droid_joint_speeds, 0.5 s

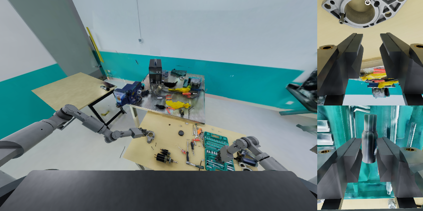R joints 82 -66 -85 -88 32 81 120, 332 -525 41, -1 -2 -100, -95 32 1, 16. L joints 30 62 35 -89 22 38 60, 563 137 123, 48 -48 -74, 71 70 0, 20. Torso joints 88. Base. Camera 105 1 959, 71 1 -71, 0 -100 -1

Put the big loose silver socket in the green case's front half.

[0.00, -0.01, -0.01, 0.03, -0.01, -0.02, -0.01, 0.98, 0.00, 0.00, 0.00, 0.00, 0.00, 0.00, 0.00, 0.70, 0.000, 0.000, 0.000, 0.000]
